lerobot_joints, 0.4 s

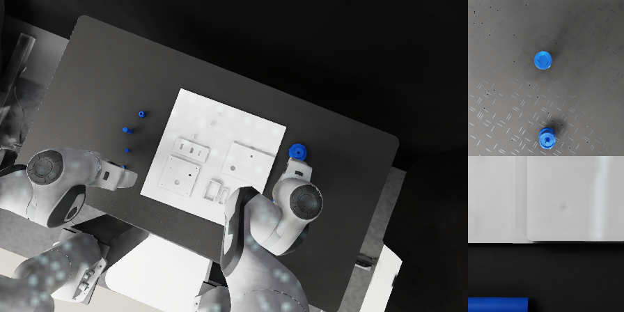R joints 14 12 -17 -149 12 161 -59, 436 -290 83, 0 0 -100, 100 0 0, 60. L joints 2 -4 -7 -171 -2 167 41, 316 223 94, 0 0 -100, 0 -100 0, 60. Camera 448 -132 910, 4 2 -100, 35 -94 0
{"right_j1.pos": 13.8, "right_j2.pos": 12.5, "right_j3.pos": -17.0, "right_j4.pos": -148.8, "right_j5.pos": 11.8, "right_j6.pos": 160.8, "right_j7.pos": -58.8, "right_grip.pos": 77, "left_j1.pos": 1.5, "left_j2.pos": -4.2, "left_j3.pos": -7.4, "left_j4.pos": -170.5, "left_j5.pos": -2.1, "left_j6.pos": 166.5, "left_j7.pos": 41.4, "left_grip.pos": 77}

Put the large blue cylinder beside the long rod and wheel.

{"right_j1.pos": 6.8, "right_j2.pos": 22.0, "right_j3.pos": -14.7, "right_j4.pos": -140.3, "right_j5.pos": 16.4, "right_j6.pos": 160.7, "right_j7.pos": -67.4, "right_grip.pos": 24, "left_j1.pos": 1.5, "left_j2.pos": -4.2, "left_j3.pos": -7.4, "left_j4.pos": -170.6, "left_j5.pos": -2.1, "left_j6.pos": 166.5, "left_j7.pos": 41.4, "left_grip.pos": 77}
